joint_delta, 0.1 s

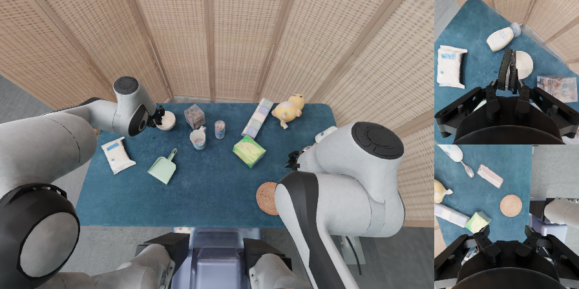R joints 1 -40 0 -153 0 113 45, 334 -244 316, 0 0 -100, -100 -2 0, 85. L joints 15 15 -10 -124 18 149 -94, 608 323 169, 19 13 -97, 65 -76 2, 46. Camera 213 -18 869, 39 4 -92, 7 -100 -1

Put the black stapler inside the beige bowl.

L502581471626444385568460
